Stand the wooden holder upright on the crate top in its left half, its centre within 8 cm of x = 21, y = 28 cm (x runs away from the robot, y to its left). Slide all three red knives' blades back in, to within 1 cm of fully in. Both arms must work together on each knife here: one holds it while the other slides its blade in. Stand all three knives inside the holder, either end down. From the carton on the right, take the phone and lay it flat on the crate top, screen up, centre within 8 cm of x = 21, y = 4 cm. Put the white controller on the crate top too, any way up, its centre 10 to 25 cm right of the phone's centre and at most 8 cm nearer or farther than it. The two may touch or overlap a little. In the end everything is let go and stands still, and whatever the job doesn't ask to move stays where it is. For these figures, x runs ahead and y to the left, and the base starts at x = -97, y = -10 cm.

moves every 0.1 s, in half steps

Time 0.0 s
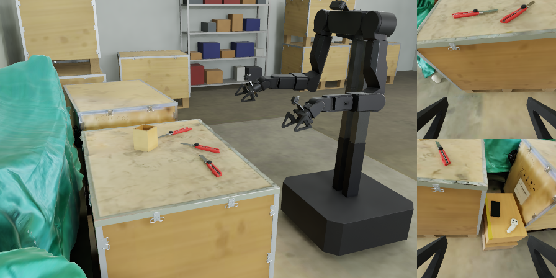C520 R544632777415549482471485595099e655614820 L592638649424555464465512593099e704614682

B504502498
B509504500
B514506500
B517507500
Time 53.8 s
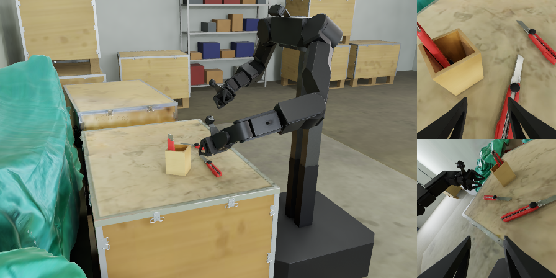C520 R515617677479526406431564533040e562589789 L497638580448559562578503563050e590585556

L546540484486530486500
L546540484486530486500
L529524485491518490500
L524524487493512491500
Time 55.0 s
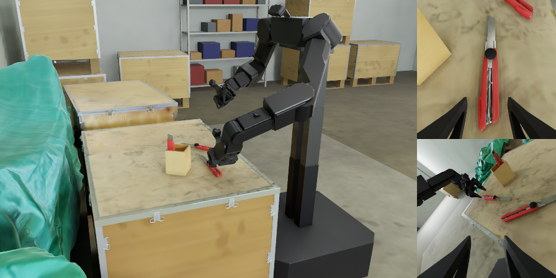C520 R515617677479526406431564533040e562589789 L507651579472570565592500539050e580576554

L504518495
L503516497
L501510498
L501504498
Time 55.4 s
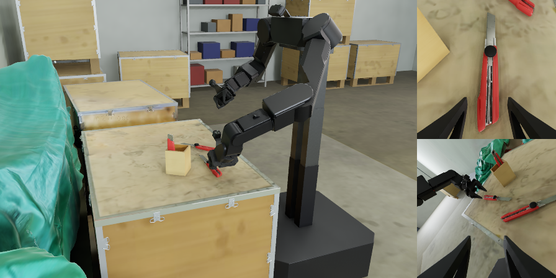C520 R515617677479526406431564533040e562589789 L507653579472571565592499539050e579576554

L501504496
L501504498
L501504498
L501504498
L501504498
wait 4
L503508499
L503512499
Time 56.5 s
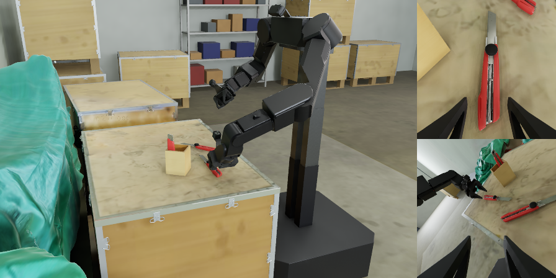C520 R515617677479526406431564533040e562589789 L508654578472571565592500540050e579576555

L505522498
L505528498
L505530498
L503526497
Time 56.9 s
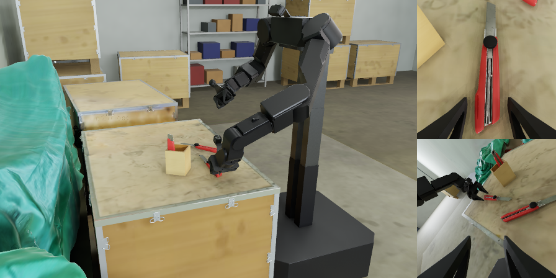C520 R515617677479526406431564533040e562589789 L508658578472571565592500540050e577577556

L501518496
L499512497
L499506497
L500506500
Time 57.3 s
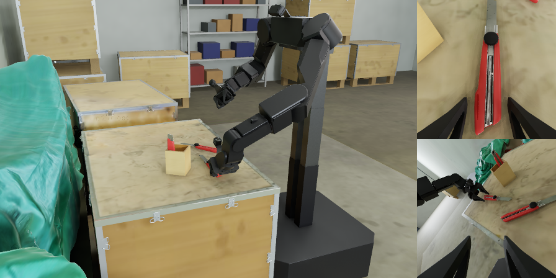C520 R515617677479526406431564533040e562589789 L508659578472570566592499540050e575577557

L502506501
L502506501
L502504501500498500464
L502504501500498500464
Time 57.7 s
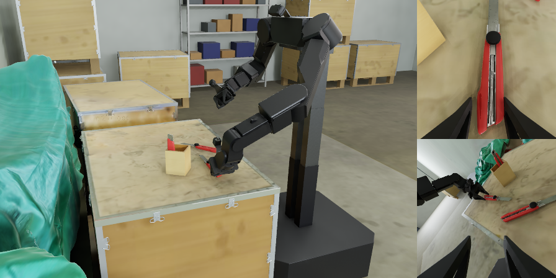C520 R515617677479526406431564533040e561589788 L507660577472571564592500540034e575577557

R500500494 L503502503503498499477
R501498485 L501502503503500499485
R502490469 L501502503502500501485
R509486452 L500504500500500500485
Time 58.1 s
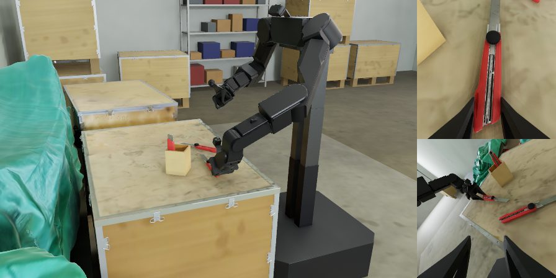C520 R514617674478528406431564535040e561591787 L508659577472571565592500540031e575577557

R513480441 L502496501
R511480440 L502490501
R510478442496500501500 L502474501501498503490
R510480442 L503460499503496503490
